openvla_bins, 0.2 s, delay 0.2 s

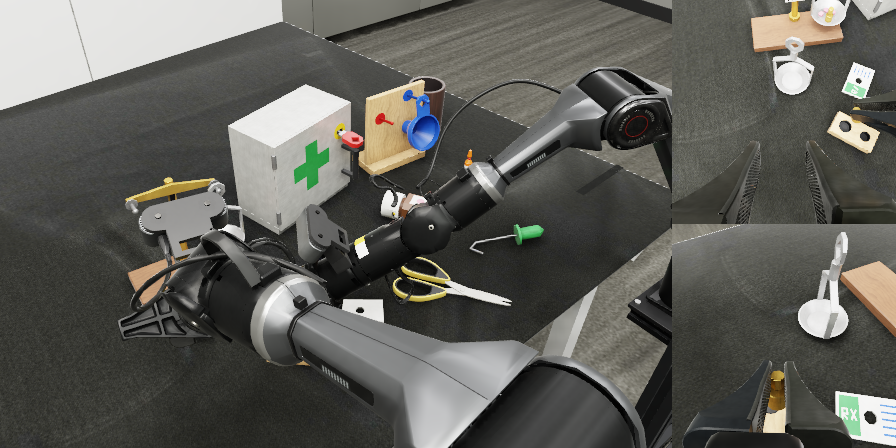R -75 110 806, -83 48 28, -10 -63 77, 10. L -143 92 649, -25 22 94, 91 -26 31, 31. Camera 685, -1 -77 -64

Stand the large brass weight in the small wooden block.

127 132 130 130 128 128 4 128 128 128 128 128 128 76
